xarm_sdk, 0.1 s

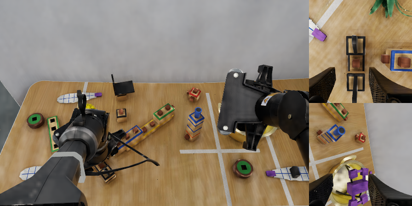R 271 -152 224, 63 8 -77, 77 -19 61, 50. L 207 193 68, 12 13 -98, 66 -75 -1, 47. Camera -51 43 661, 60 0 -80, 0 -100 0
right.set_servo_cartesian([271.1, -152.2, 224.4, 141.9, -10.3, 84.5])
right.set_gripper_position(425)
left.set_servo_cartesian([206.7, 193.1, 67.6, -179.3, -10.2, 41.3])
left.set_gripper_position(403)

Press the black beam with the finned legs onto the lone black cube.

right.set_servo_cartesian([271.1, -151.9, 224.5, 141.9, -10.3, 84.5])
right.set_gripper_position(433)
left.set_servo_cartesian([207.6, 190.2, 65.8, -179.6, -10.0, 40.8])
left.set_gripper_position(399)
